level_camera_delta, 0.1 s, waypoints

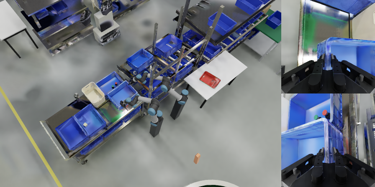R -157 3078 1745, -57 82 -5, 66 50 56, 23. L -279 3073 1349, -45 89 9, -61 -38 69, 15. Camera 3835, 1 89 45, 100 -1 0

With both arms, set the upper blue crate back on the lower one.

R501443499500499501477 L501443498500499500485
